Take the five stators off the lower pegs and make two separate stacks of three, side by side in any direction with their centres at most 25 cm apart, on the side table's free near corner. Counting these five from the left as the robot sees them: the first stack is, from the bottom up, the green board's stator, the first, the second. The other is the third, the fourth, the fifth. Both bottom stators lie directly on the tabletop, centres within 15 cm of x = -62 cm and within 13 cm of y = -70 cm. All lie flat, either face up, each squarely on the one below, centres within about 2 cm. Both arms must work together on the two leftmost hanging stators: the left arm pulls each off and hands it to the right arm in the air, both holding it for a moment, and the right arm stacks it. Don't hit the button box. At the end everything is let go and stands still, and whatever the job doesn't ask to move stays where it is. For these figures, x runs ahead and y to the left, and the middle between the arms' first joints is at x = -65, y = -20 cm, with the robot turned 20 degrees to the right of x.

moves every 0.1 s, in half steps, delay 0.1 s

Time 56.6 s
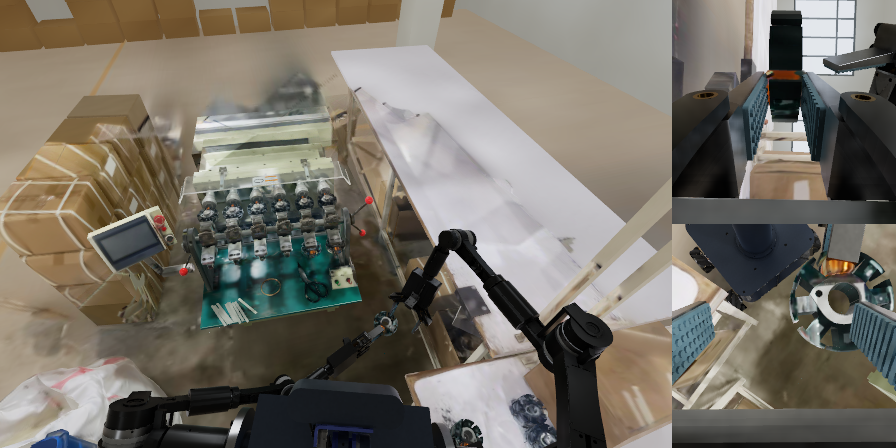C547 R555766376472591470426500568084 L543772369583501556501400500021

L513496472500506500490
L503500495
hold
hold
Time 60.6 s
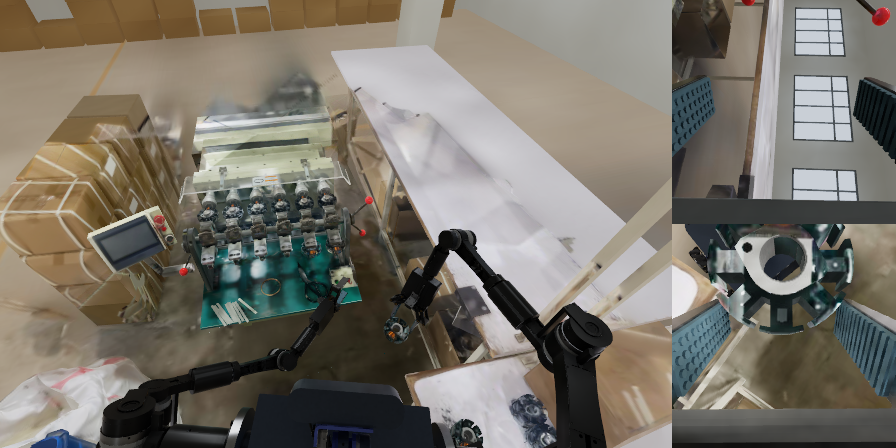C547 R555766376472591470427500568068 L495772439540501592501400501083

L335488636502456499500
L399488578502472499500
L461496528502490499500
L495498504
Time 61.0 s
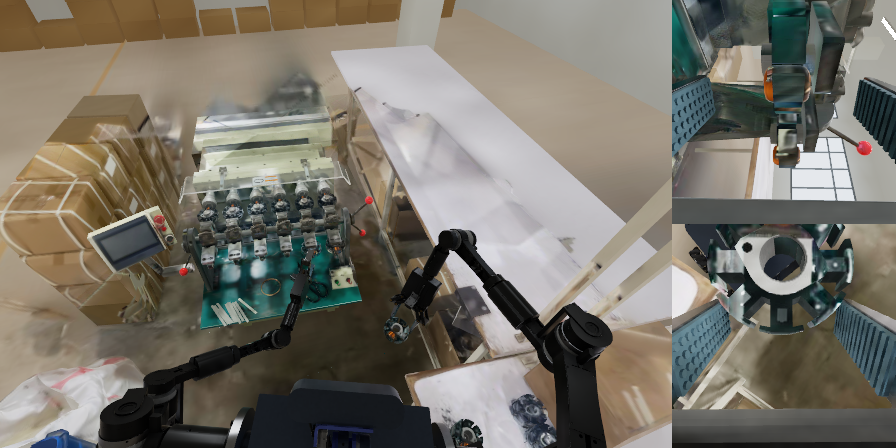C547 R555766376472591470427500568068 L476770454523500597500400500083

hold
hold
hold
R511510494
R539534479500492500490
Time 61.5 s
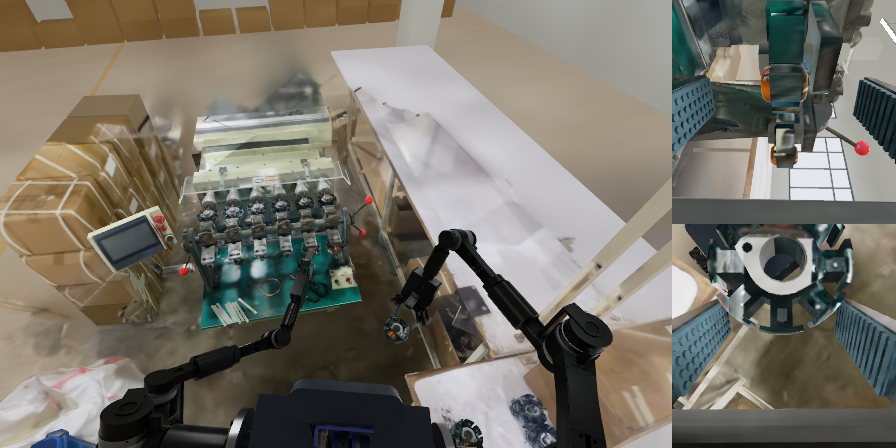C547 R555767376471591470427499568068 L477770454524500597500400500083

R575566456500484500490
R599588432502482499490
R615598406499480498490
R614596389499476498490
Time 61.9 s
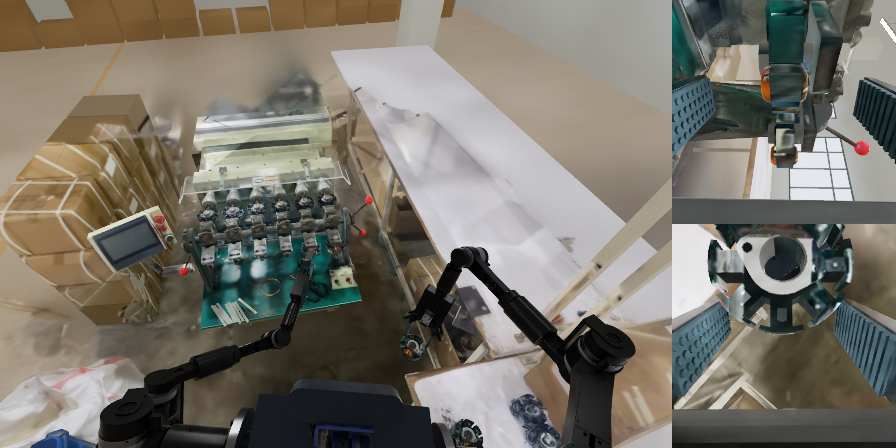C547 R575784362477591467417499556068 L477770454524500597500400500083

R605584381499478498490
R587568388497480500490
R565548405498484501490
R540526440500492500490
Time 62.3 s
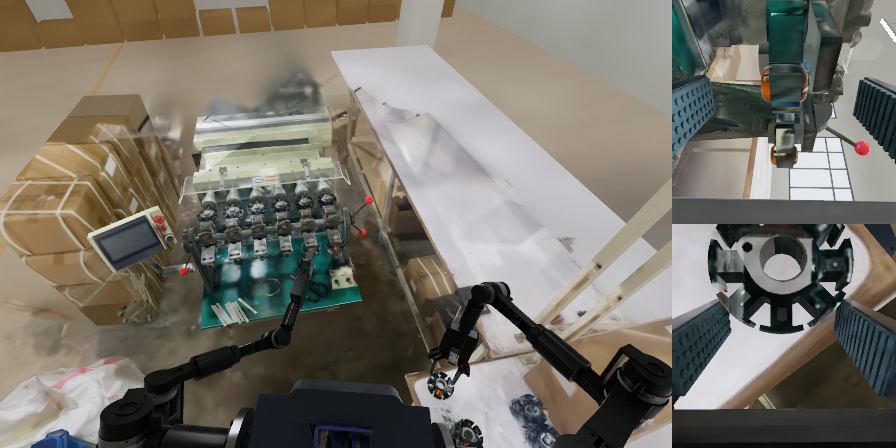C547 R593798339482591462409500542068 L477770454524500597500400500083

R515510478
R505502496
hold
hold
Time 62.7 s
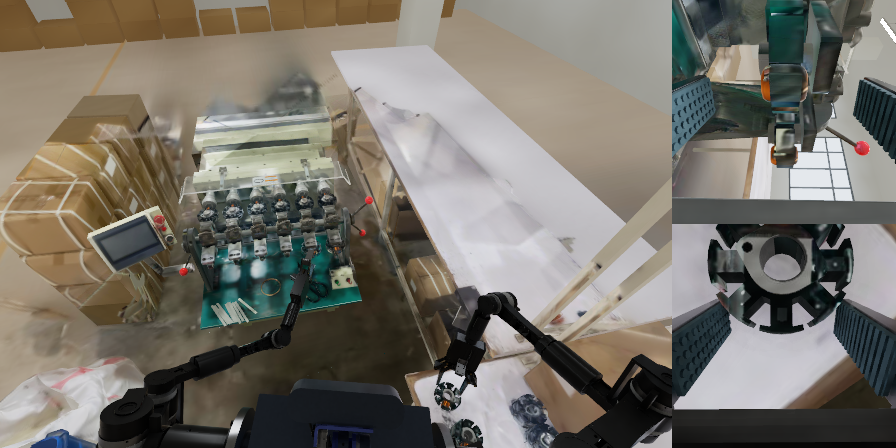C547 R595800336483591463409500541068 L477770454524500597500400500083

hold
R499504498 L500502500500498500493
R499508498 L498504501501498502493
R498508501 L500502500500500500460
R500508500498498501490 L498502501500500500460
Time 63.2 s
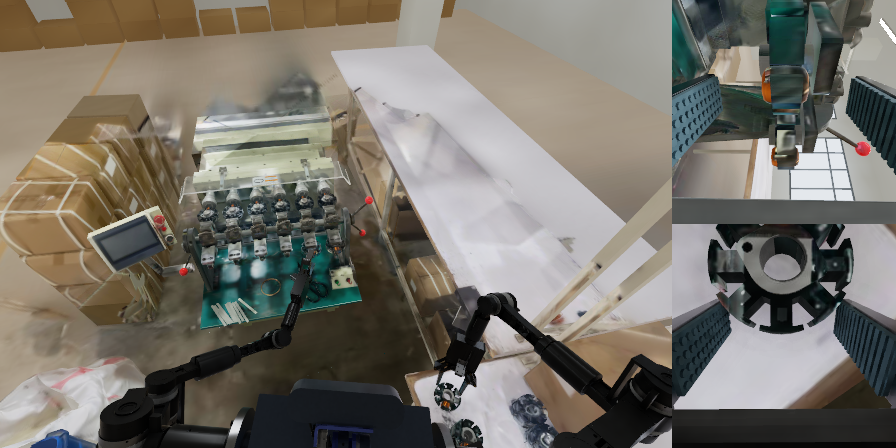C547 R595801336483591462409500540068 L476770454523499597500400499054

R499508498 L500502500500500500460
R500508500 L500502500500498500460
R498504501500500500518 L500500500500498500476
R500500500500500500518 L500500500500500500480
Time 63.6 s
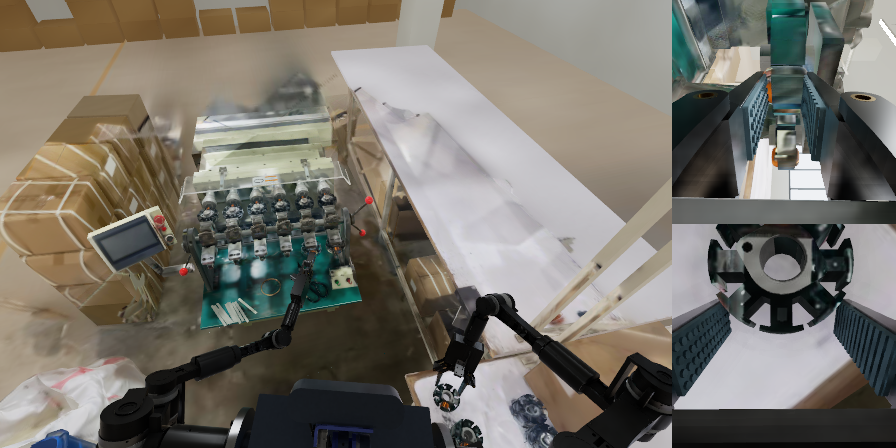C547 R595802336483591462408500540072 L476770454523499597500400499021

R500500500500500500517 L498502501500500500480
R500500500500500500508 L500502500500500500480
R501498502 L502502499
R502494503 L499506498
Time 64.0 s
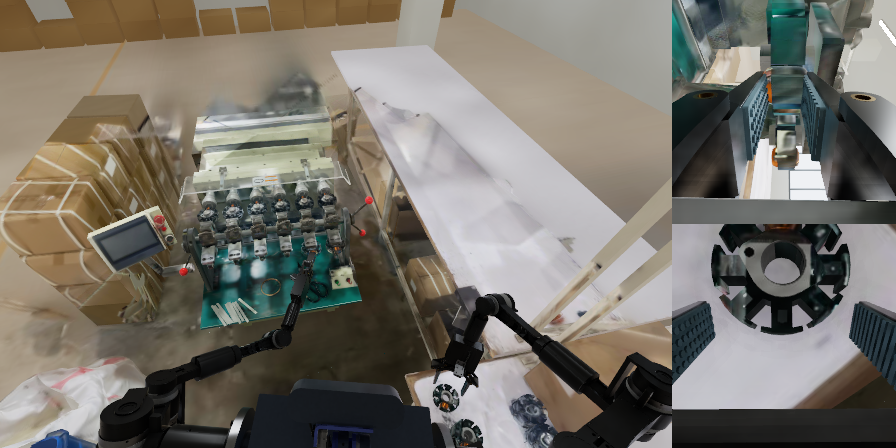C547 R595802336483591462408500540084 L476770454523499597500400499021

R501492504 L499510498
R501492504 L499512498
R501492504 L500512500
R502492503 L500512500
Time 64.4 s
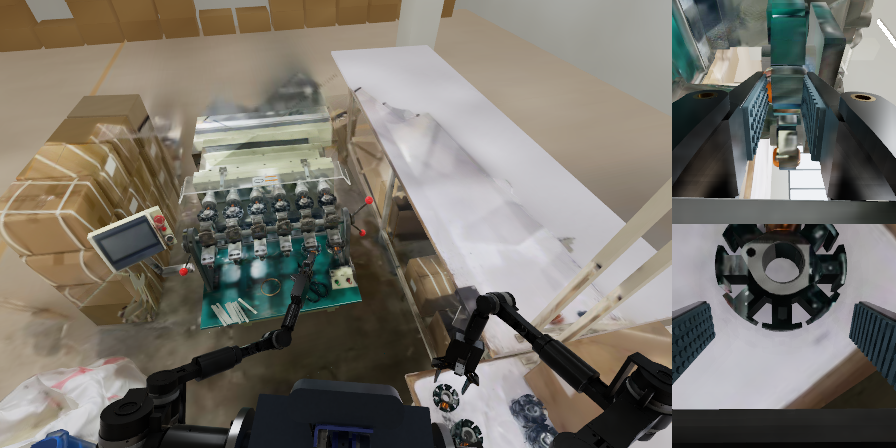C547 R595800337483591462408500540084 L476772454523499597501400499021

R502492503 L499514498
R502492503 L500512500
R502494503 L500506500
R500496503 L500506500
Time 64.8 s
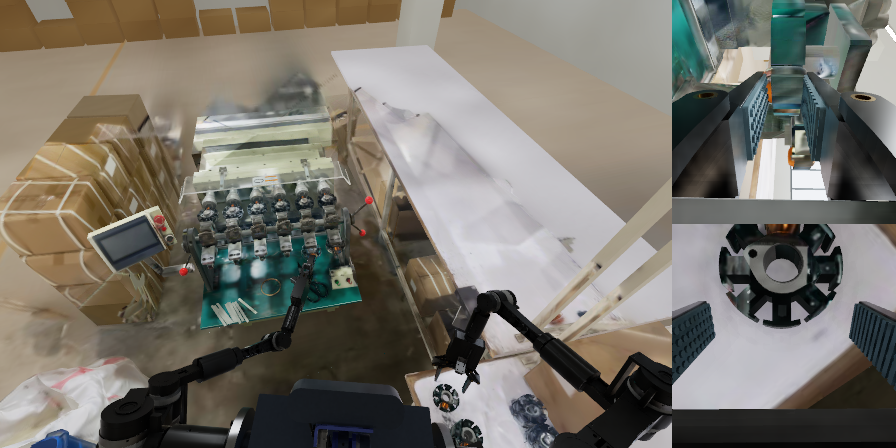C547 R595799337483591462408500540084 L476775454523500597500400500021

R500494503 L500506500
R501494502 L500506500
R501496502 L500506500
R501496502 L502504499
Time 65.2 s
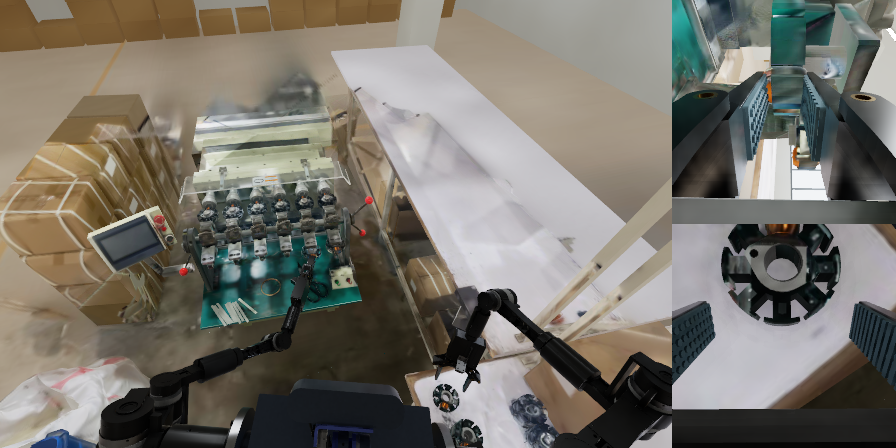C547 R595798337483591462408500540084 L476776454523500597500400500021

R502496503 L500504500
R502496503
R501496502 L500504500
R500496503 L500504500
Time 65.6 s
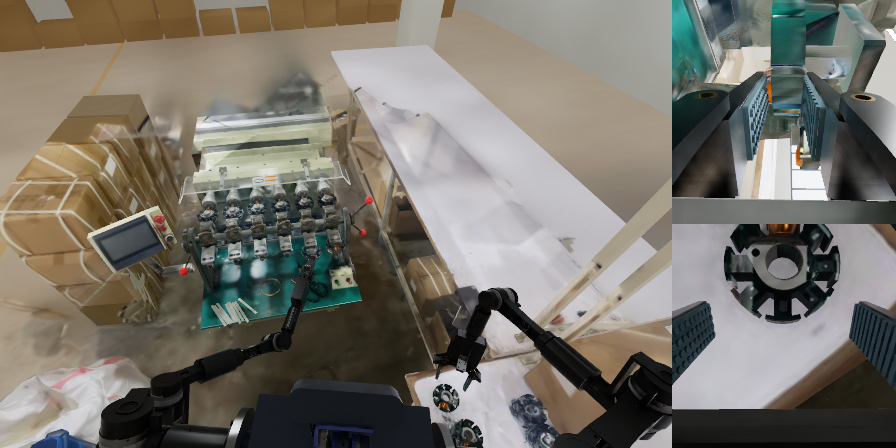C547 R596797338483591462408500540084 L476777454523500597500400500021

R501496502 L500504500
R501496502 L500504500
R501496502 L502504499
R501496502 L500504500
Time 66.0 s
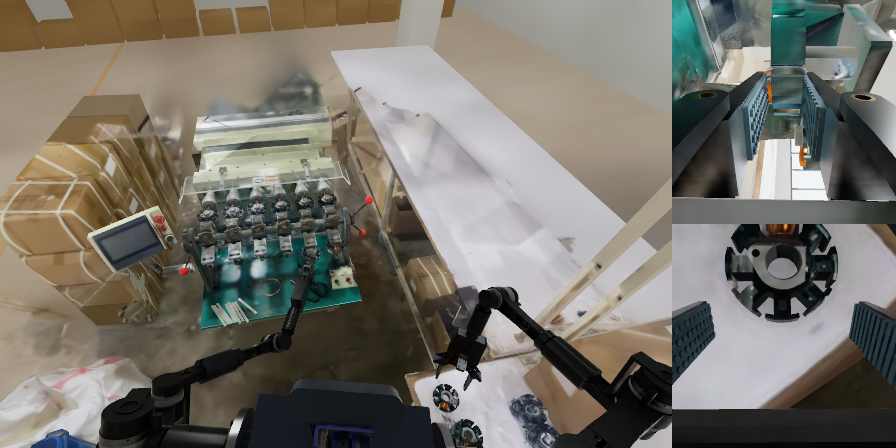C547 R596796338483591462408500540084 L476778454523500597500400500021

R501496502 L500504500
R500494503 L500504500
hold
hold
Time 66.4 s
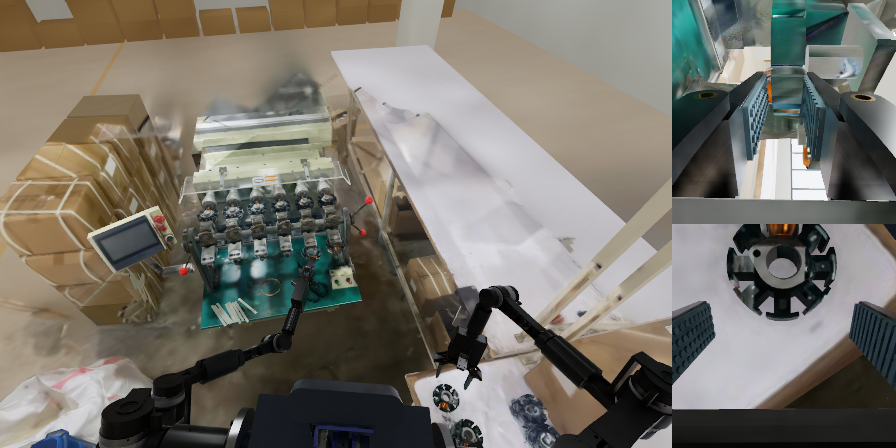C547 R596795339483591462408500540084 L476779454523500597500400500021

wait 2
R498498507
R486492527499502498500
R470482552499506498500
R453470573500508500500
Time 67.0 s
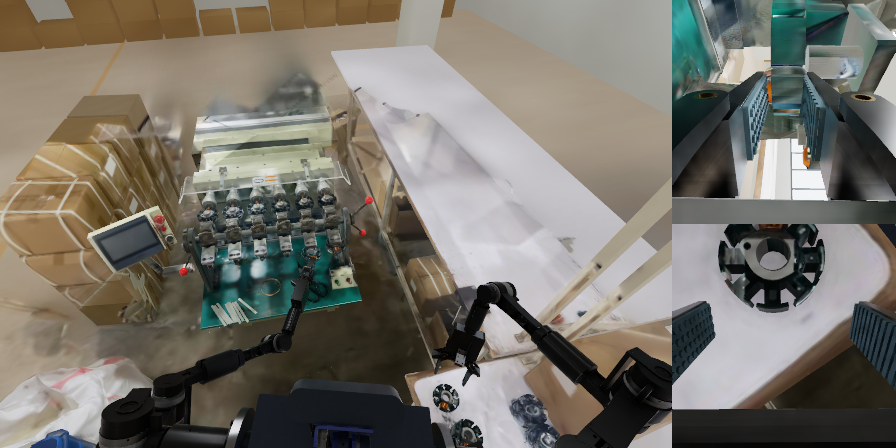C547 R592793347482591462410500543084 L476779454523500597500400500021

R439460587501508502500
R423448589503508500500
R410440587502508499500
R404434579500508500500
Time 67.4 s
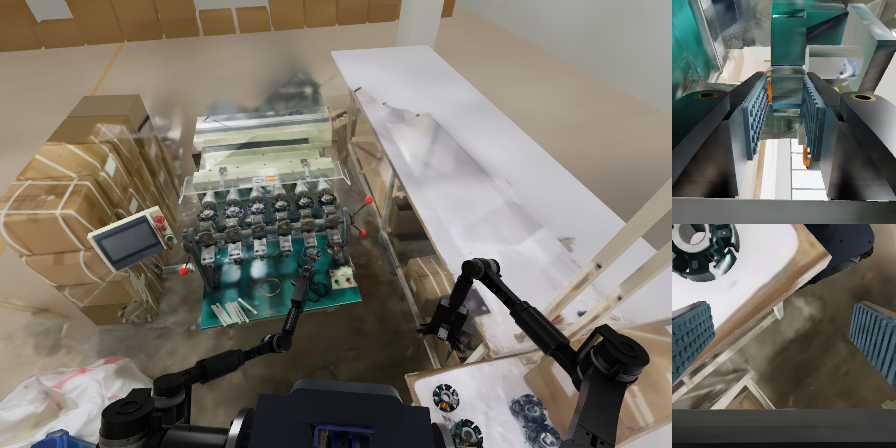C547 R578783363480591464413500548084 L476779454523500597500400500021

R401432566500508500500
R409436552501506502500
R417442538501504502500
R437456524
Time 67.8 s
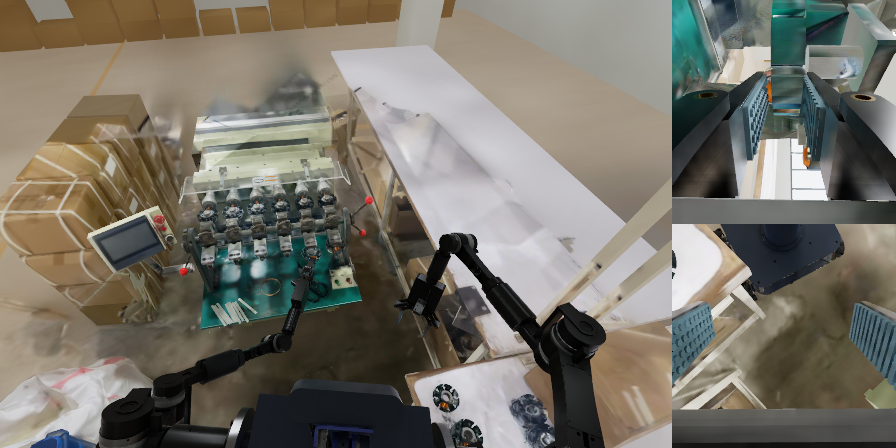C547 R557768376477591465415500553084 L476779454523500597500400500021

R462474513500502500500
R484490502
hold
hold
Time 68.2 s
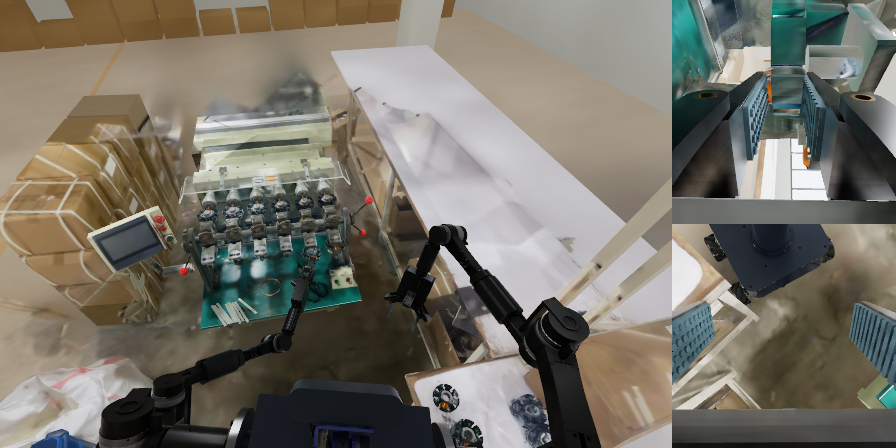C547 R554766377477591465416500554084 L476779454523500597500400500021

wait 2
L522504485498506501490
L580514439497520502490
L646520379496538501490
L691516323494552499490
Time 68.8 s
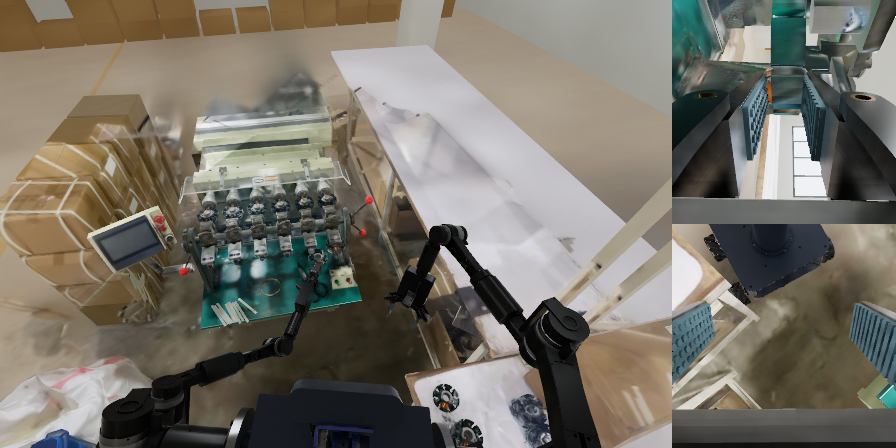C547 R554766377477591465416500554084 L493781441537502593501400501021

L702502278496558501490
L691482251498560501490
L663462248502558499490
L623452272502548496490
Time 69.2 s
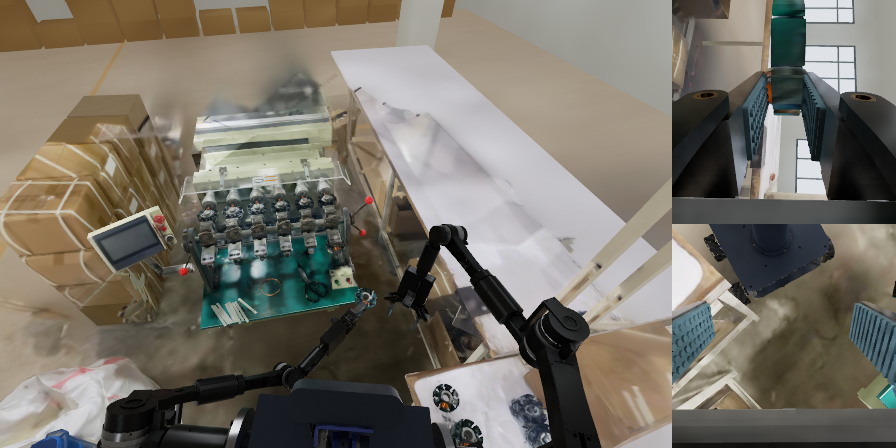C547 R554766377477591465416500554084 L538776383577503564502400502021

L585450318505536496490
L545470393503522498490
L514490460502508499490
L501498494
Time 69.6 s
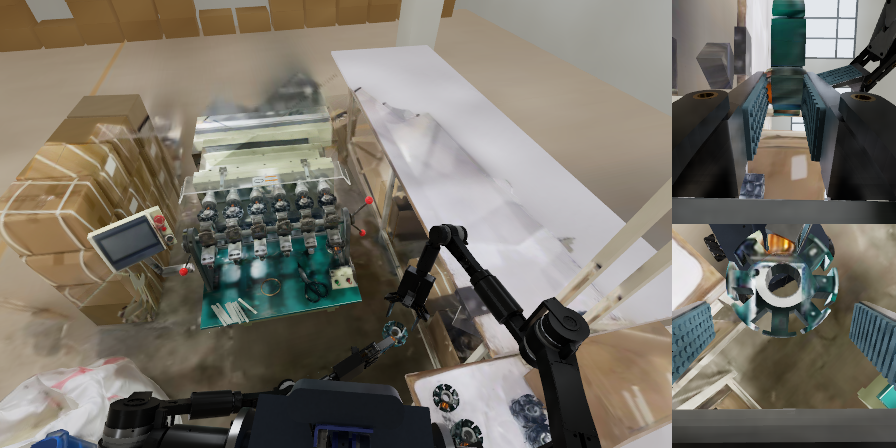C547 R554766377477591465416500554084 L546771364585500553500400500021

hold
hold
hold
hold
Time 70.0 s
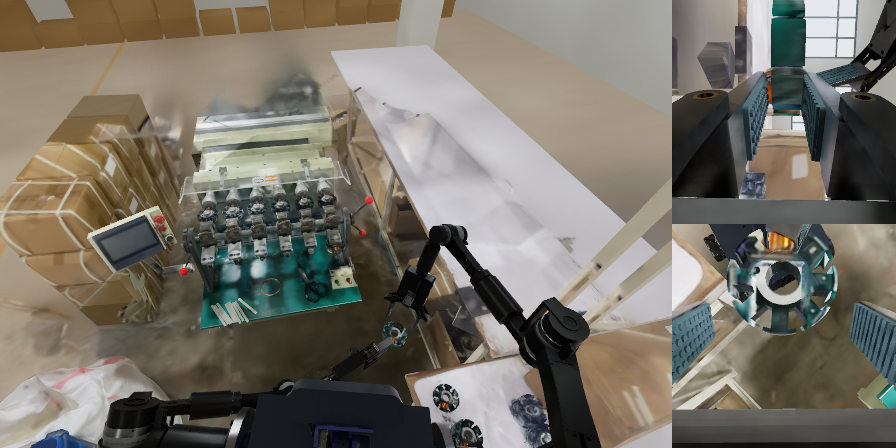C547 R554766377477591465416500554084 L546771364585500553500400500021

L503486500500494500490
L504472499500490500490
L503470498497492500490
L502474499
L500478500
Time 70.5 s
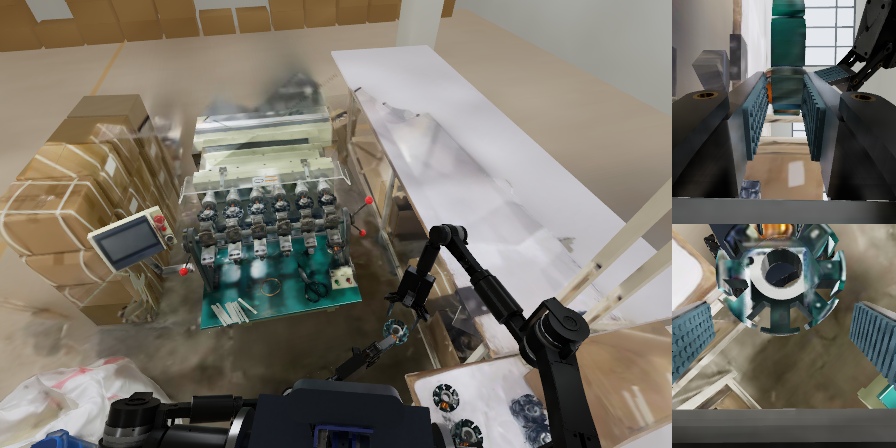C547 R554766377477591465416500554084 L547764363582500558501400500021

L500484500
L500494500
hold
hold
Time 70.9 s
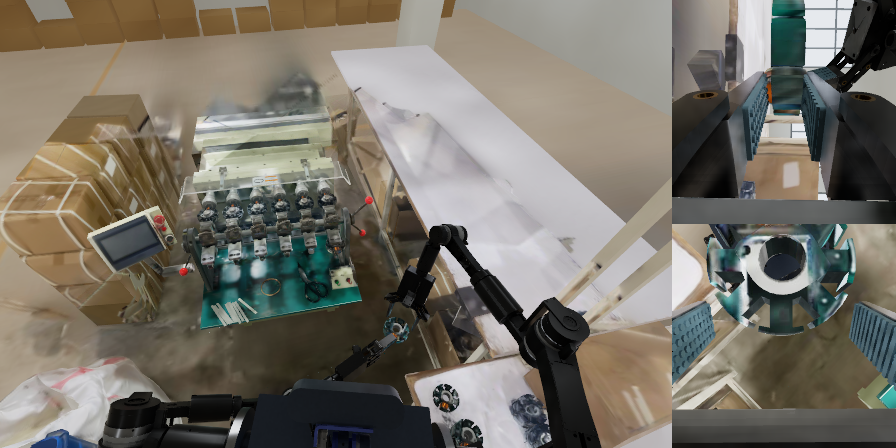C547 R554766377477591465416500554084 L546763364582501558501400500021

hold
R500500500500500500460
R500500500500500500460
R500500500500500500460
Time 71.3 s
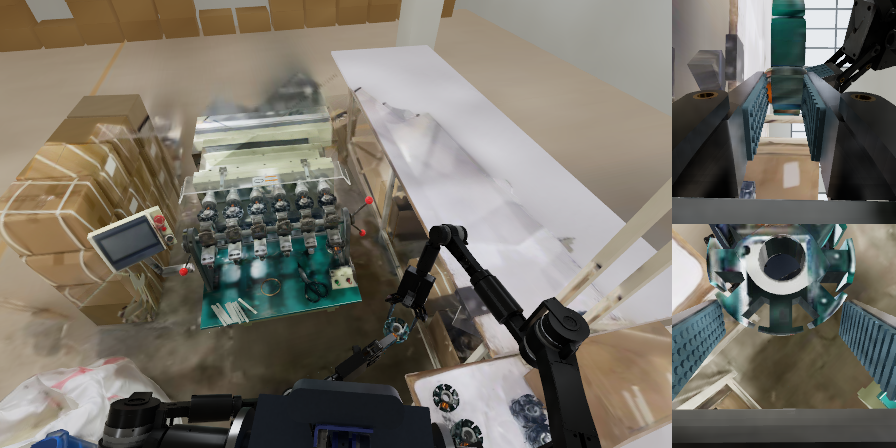C547 R554766377477591465416500554068 L546763364582501558501400500021

R500500500500500500460
R500500500500500500460
R500500500500500500460
L500500500500498500540
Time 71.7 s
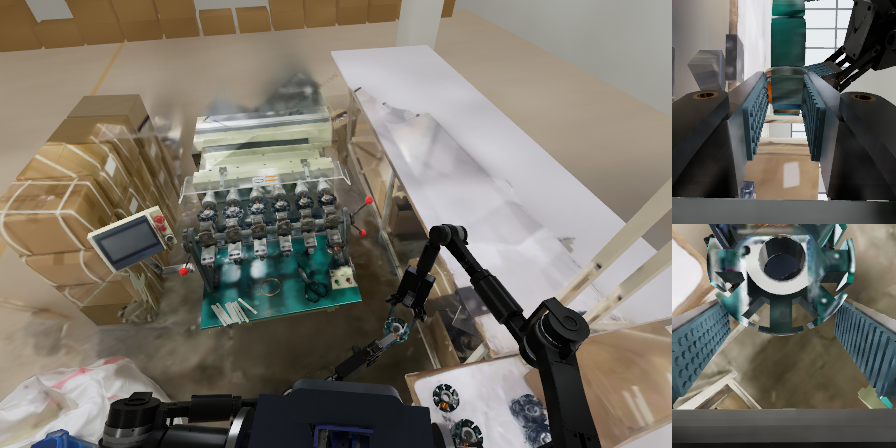C547 R554766377477591465416500554068 L546763364582501558501400500021

L500498500500498500540
L500498500499500498540
L500500500499500498540
L500500500500500500525
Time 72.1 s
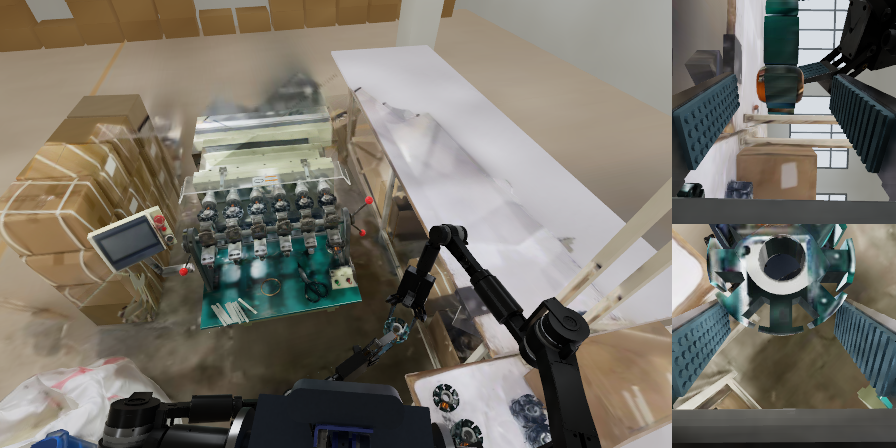C547 R554766377477591465416500554068 L547762363581500558500400500074

L500500500500500500516
hold
hold
hold
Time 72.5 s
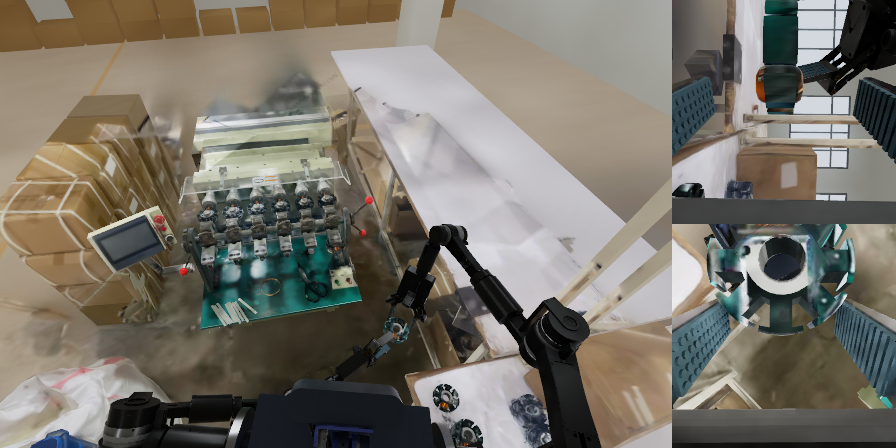C547 R554766377477591465416500554068 L547762363581500558500400500083

L497508512500498500500
L490526549500492503500
L479546593498486507500
L465558633497482505500
L448560669497476505500
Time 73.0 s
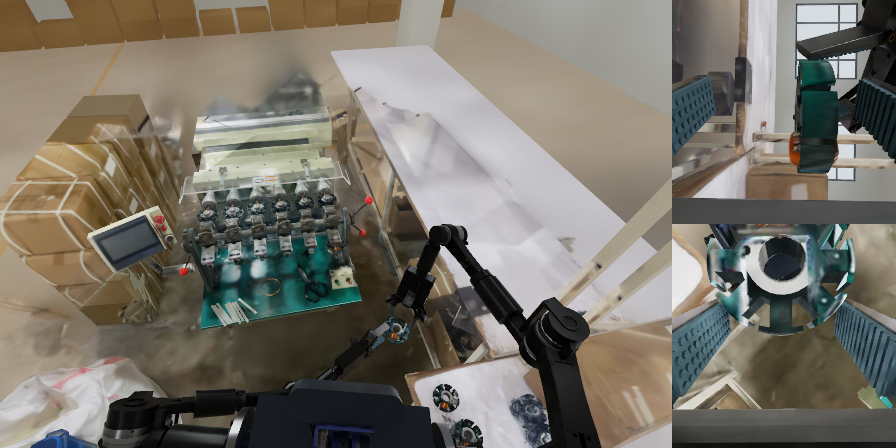C547 R554766377477591465416500554068 L540773387574504567504400502083

L429550694499470506500
L414530707500466503500
L401510706503466500500
L397486692505466496500
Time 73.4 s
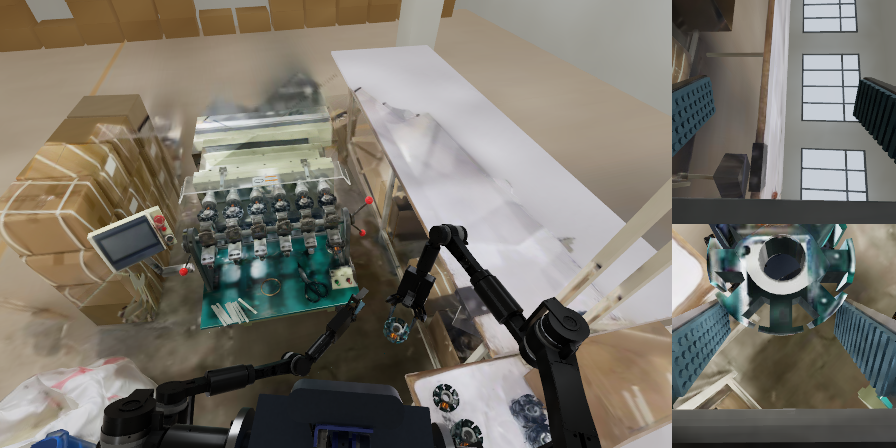C547 R554766377477591465416500554068 L521778430555505583504400503083

L395470670506468498500
L404462640505474496500
L426462603503480495500
L456474558503488498500
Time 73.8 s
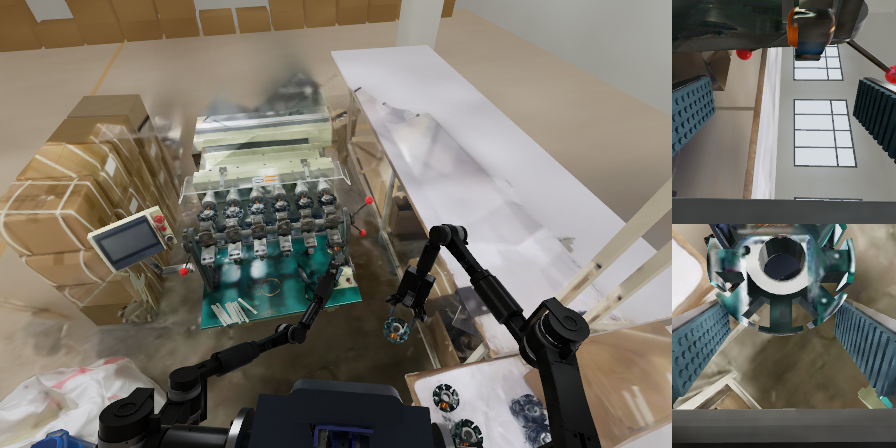C547 R554766377477591465416500554068 L502771457539501592501400500083

L483488521
L497498502
hold
hold
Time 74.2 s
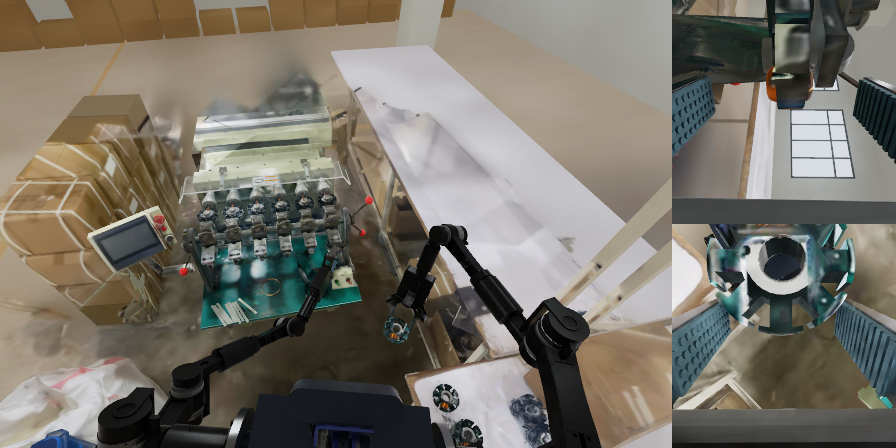C547 R554766377477591465416500554068 L501771459538500592501400500083

hold
R504502499
R521514494
R542528485500496500490
R558542474
R570550462499494498490
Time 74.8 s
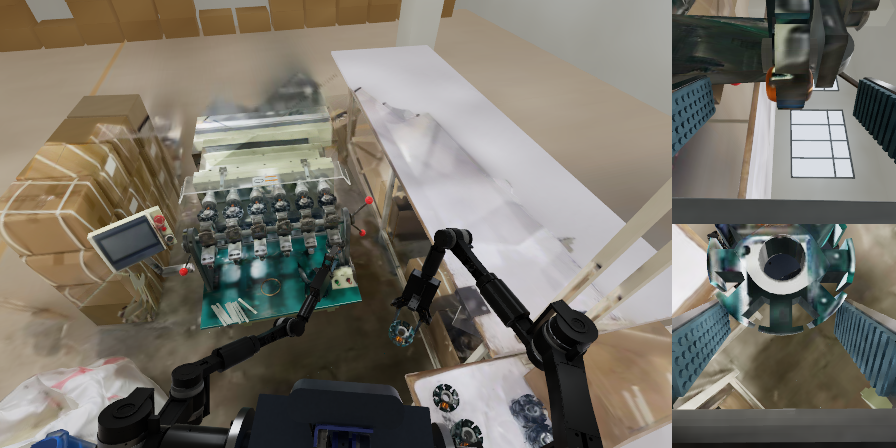C547 R561771374478591465415500553068 L501771459538500592501400500083

R579556452499492498490
R582558440500494500490
R581558428500494500490
R577554421500492500490
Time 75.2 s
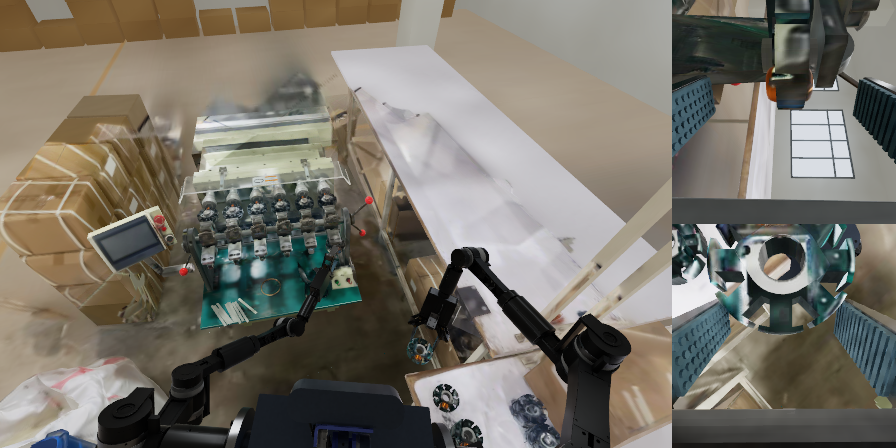C547 R578783361480591463412500547068 L501771459538500592501400500083

R571548413500492500490
R560540414500494500490
R549532420500496500490
R541524432500496500490
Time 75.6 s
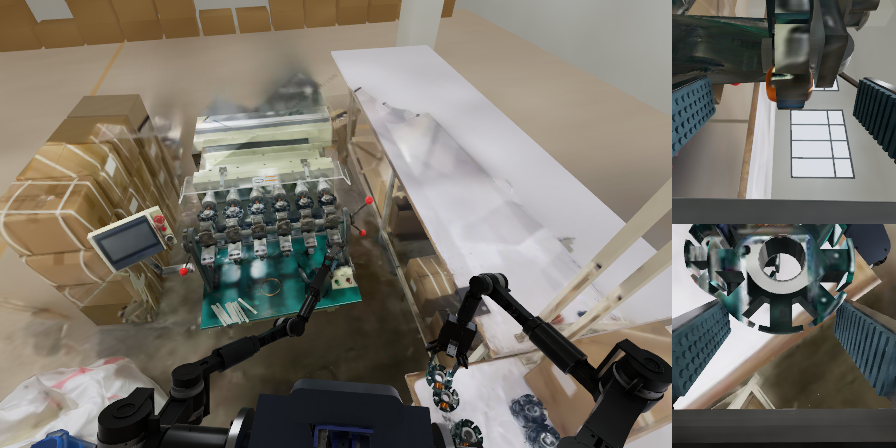C547 R592793341483591463409500542068 L501771459538500592501400500083

R527516448
R514508469
R506504488
hold
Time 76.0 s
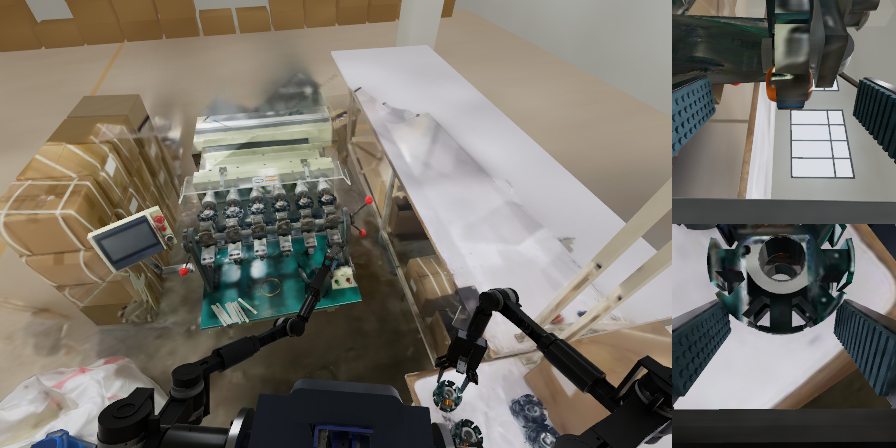C547 R594794336483591462409500541068 L501771459538500592501400500083

hold
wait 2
R500502500500498500490 L500498500500500500493
R500506500 L503496500500500500493
R500508500 L503496500500500500460
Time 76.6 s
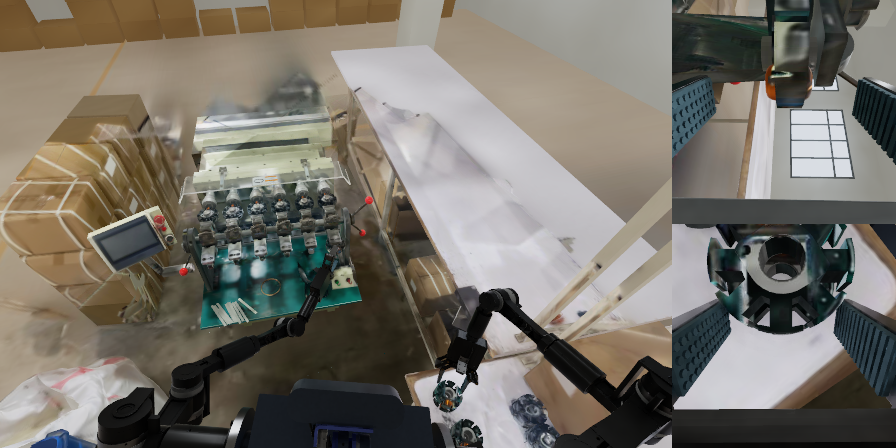C547 R595795336483591462409500541068 L501770459538500592500400500076

R498508501 L500498500500500500460
R500508503498498501490 L500500500500500500460
R500508500 L500500500500500500460
R499504498500500500518 L500500500500500500476
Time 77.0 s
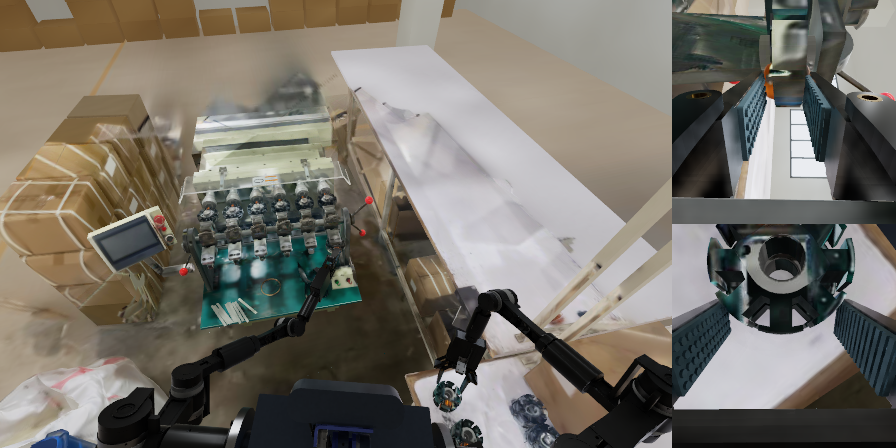C547 R595797336483591462408500540068 L502770459538500592500400500021

R500502500500500500518 L500500500500500500480
R501500502500500500517 L500500500500500500480
R500500500500500500508 L500500500500500500480
R501498502 L500504500
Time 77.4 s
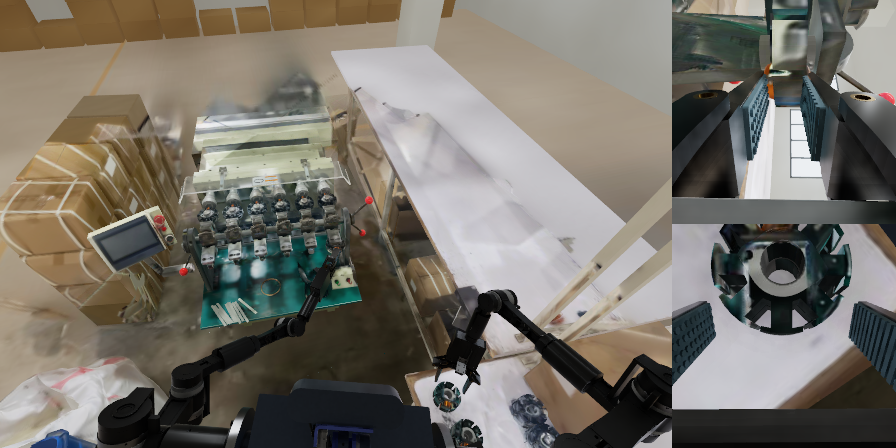C547 R595797336483591462408500540084 L502770459538500592500400500021

R500494503 L499508498
R501492504 L499510498
R502492503 L500508500
R502492503 L502510499
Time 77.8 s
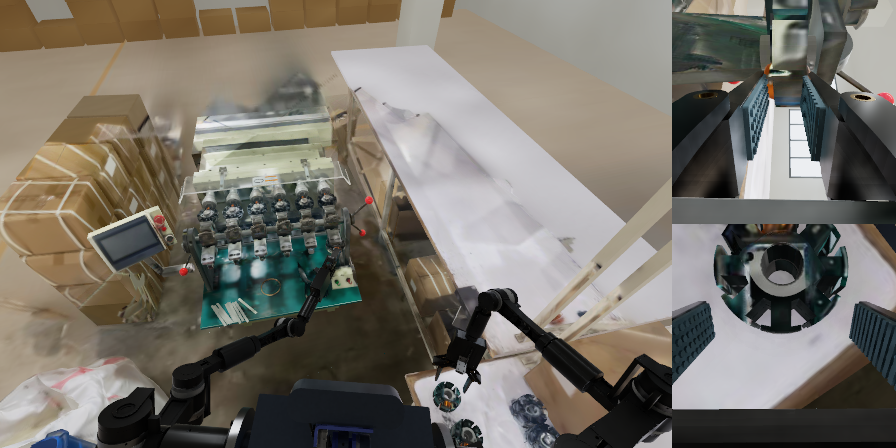C547 R595795336483591462408500540084 L502770459538499592500400499021

R501492504 L502512499
R501492504 L502512499
R502494503 L500512500
R501496502 L500504500
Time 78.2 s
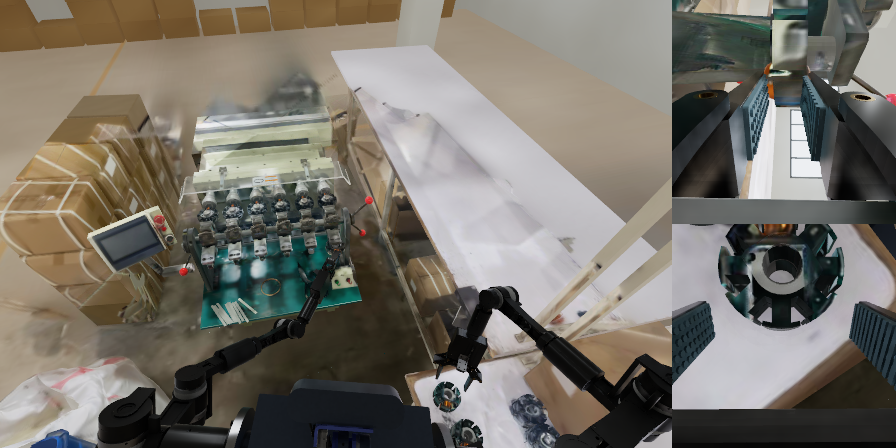C547 R595794337483591462408500540084 L501774458538501592500400501021

R500496503 L502504499
R501494504 L502506499
R501496502 L500504500
R501496502 L500504500
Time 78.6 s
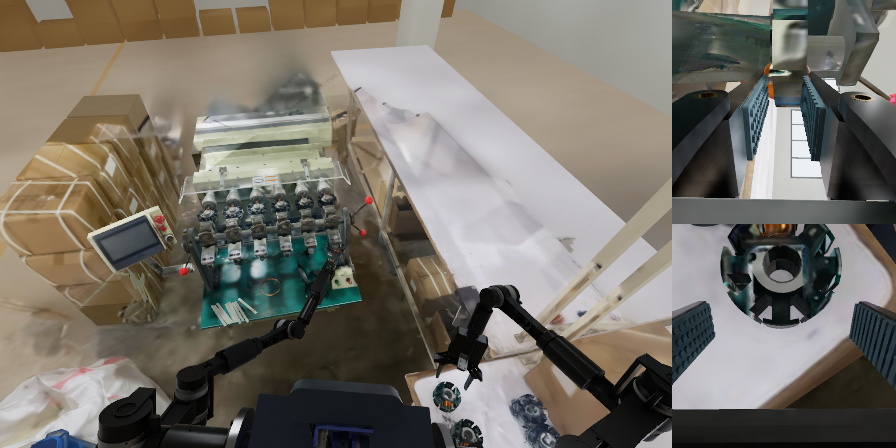C547 R595793337483591462408500540084 L501775458538501592500400501021

R501496502
R501496502 L502504499
R501496502
R500496503 L500504500
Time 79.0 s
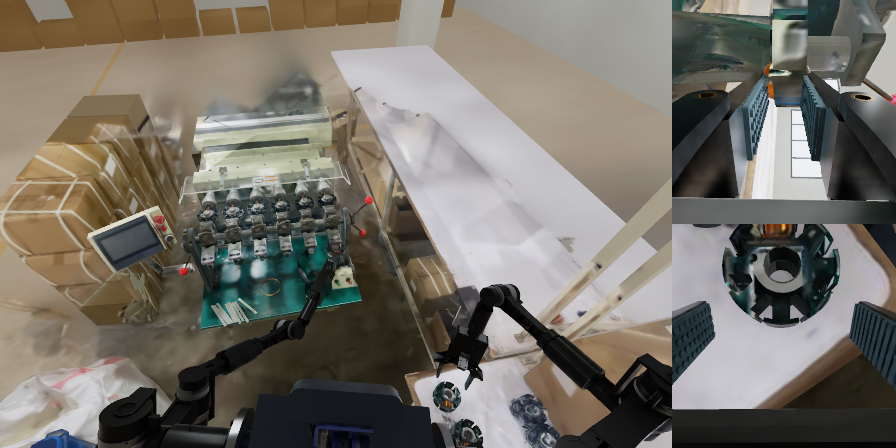C547 R595792338483591462408500540084 L501776458538501592500400501021

R500496503
R501496502 L502502499
R501496502 L500504500
R501496502 L500504500
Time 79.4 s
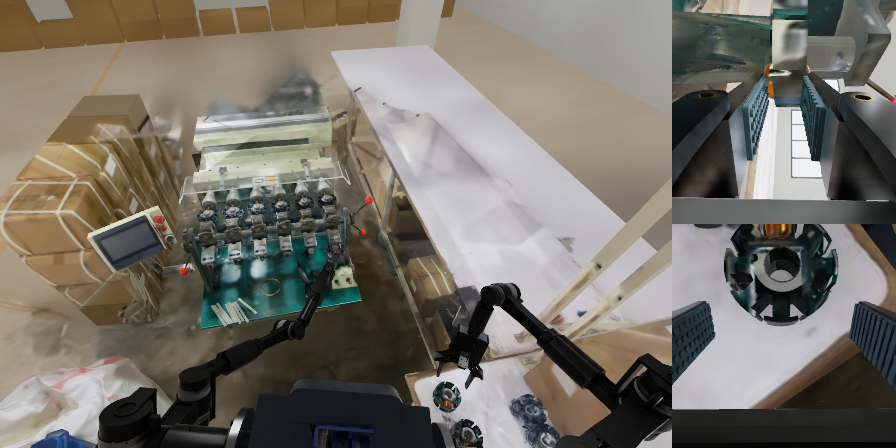C547 R595791338483591462408500540084 L501777458538501592500400501021

R501496502 L502504499
R500496503 L502504499
R500498503 L500504500
hold
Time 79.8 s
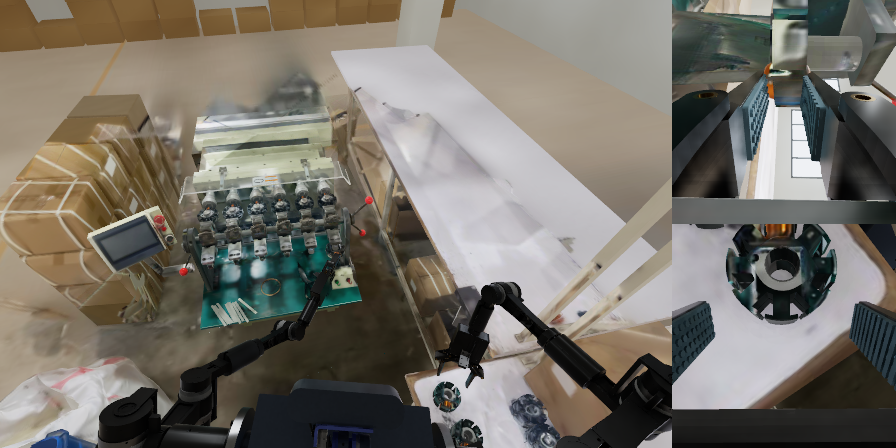C547 R596790338483591462408500540084 L501778458538501592500400501021

hold
hold
hold
R497496505500502500500
R482490522502510499500
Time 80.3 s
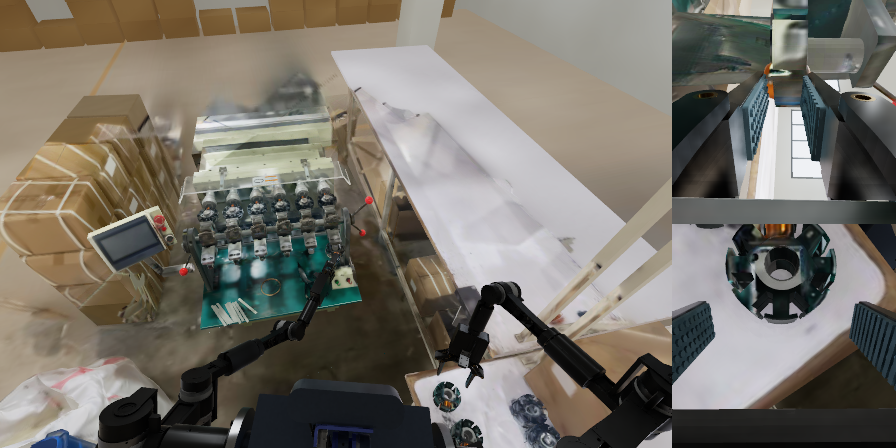C547 R595789340482591462409500542084 L501778458538501592500400501021

R463484540503522498500
R447476555505532496500
R433466566504538499500
R425458573504542499500
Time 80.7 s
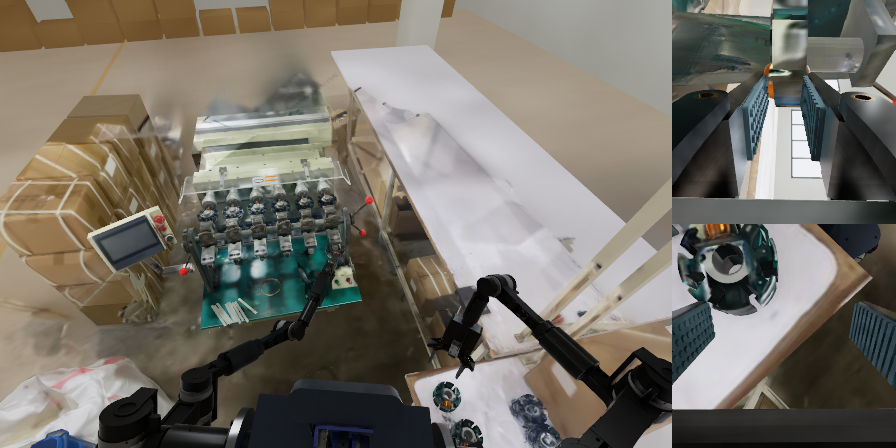C547 R585785350476592468421500561084 L501778458538500592500400501021

R419452575503544500500
R418446573501544502500
R420446569500544503500
R424448558498538504500
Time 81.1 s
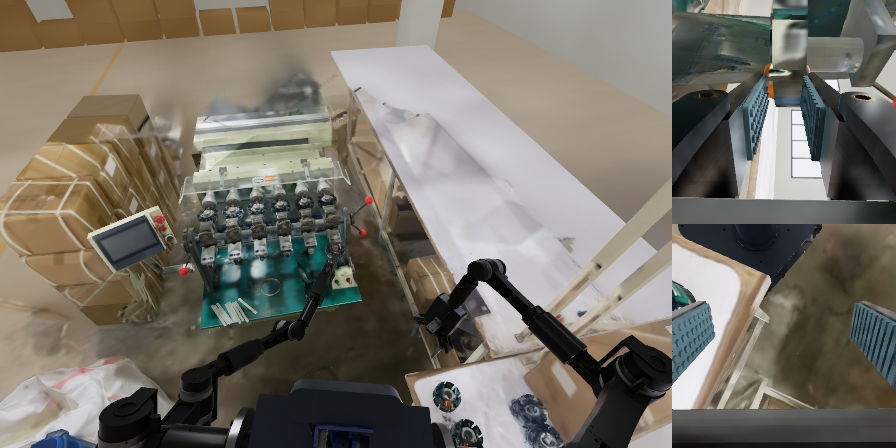C547 R567774365467592479447500585084 L501778458538500592500400501021

R435454547498532504500
R453464535500524503500
R473478521500512503500
R489492506
